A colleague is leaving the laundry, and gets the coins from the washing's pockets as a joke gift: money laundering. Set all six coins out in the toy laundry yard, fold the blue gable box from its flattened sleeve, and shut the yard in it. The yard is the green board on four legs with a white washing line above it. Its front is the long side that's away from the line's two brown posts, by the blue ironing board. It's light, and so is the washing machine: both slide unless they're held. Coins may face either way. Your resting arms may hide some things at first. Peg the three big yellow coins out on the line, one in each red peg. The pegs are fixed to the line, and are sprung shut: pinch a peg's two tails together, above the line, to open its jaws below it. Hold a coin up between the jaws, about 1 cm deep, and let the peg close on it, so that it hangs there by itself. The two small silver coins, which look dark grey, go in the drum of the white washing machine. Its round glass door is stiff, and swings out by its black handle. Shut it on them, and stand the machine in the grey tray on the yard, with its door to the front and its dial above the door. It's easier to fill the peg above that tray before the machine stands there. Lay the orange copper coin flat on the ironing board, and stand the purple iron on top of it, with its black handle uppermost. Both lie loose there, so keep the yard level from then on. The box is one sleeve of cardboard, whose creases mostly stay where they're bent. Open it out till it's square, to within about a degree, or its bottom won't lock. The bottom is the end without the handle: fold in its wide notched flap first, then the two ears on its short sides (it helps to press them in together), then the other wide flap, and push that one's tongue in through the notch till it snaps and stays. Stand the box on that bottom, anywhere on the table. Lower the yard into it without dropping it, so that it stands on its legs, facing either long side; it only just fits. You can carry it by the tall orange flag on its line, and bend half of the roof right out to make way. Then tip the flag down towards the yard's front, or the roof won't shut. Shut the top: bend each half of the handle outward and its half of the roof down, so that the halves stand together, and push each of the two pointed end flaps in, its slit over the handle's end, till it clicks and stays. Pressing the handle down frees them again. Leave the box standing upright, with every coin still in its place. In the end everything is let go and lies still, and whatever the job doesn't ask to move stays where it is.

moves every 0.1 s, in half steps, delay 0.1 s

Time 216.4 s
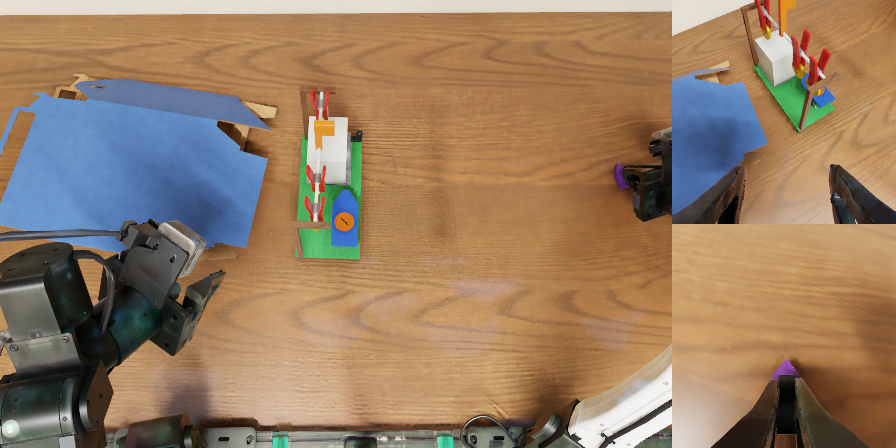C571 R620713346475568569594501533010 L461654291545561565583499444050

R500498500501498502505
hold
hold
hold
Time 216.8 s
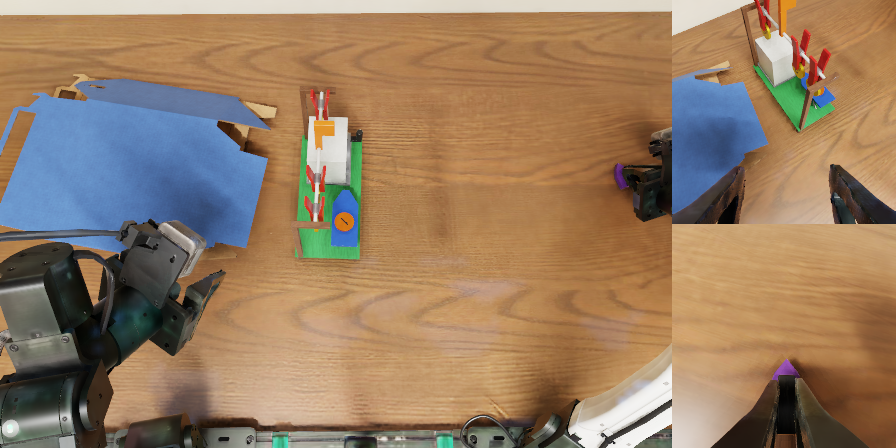C571 R620713346475568569594501533010 L461654291545561565583499444050

hold
hold
R502454499
R502408499
R484376499505492496500
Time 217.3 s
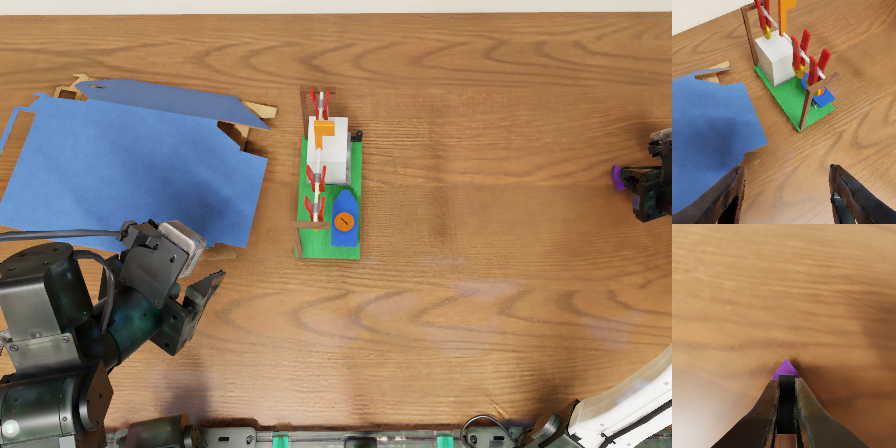C571 R618713344472570566594506534010 L461654291545561565583499444050

R469346506515484489500
R451364508520476486500
R431398504521470488500
R414434496515466490500
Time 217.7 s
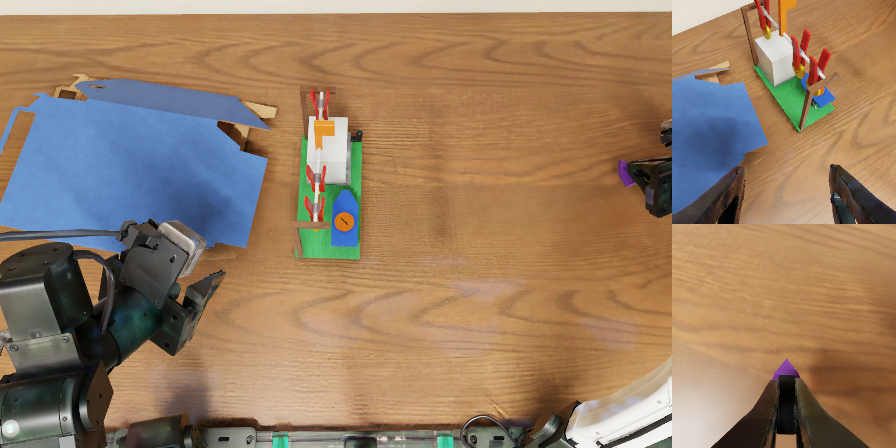C571 R613699342467570563592507539010 L461654291545561565583499444050

R406452489513464494500
R403460482511464495500
R404464479511464495500
R403464477512464497500
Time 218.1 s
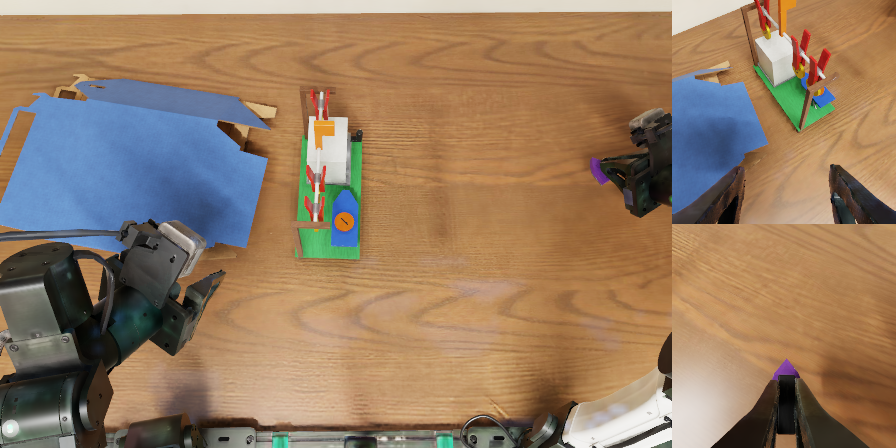C571 R599695340457570558583506555010 L461654291545561565583499444050

R403464477512464497500
R403464477512466497500
R402464476512466497500
R403466473510466498500
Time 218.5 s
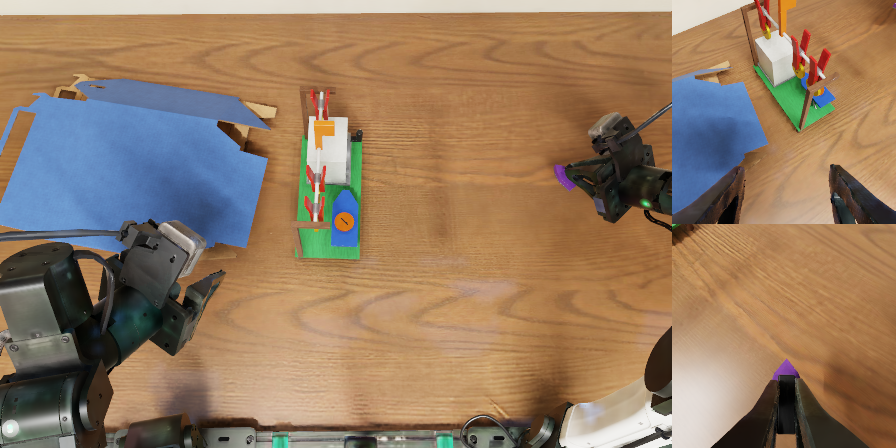C571 R585693336448569550572505569010 L461654291545561565583499444050

R406466474508466498500
R406468474509466500500
R406470474511466499500
R405470472511466499500
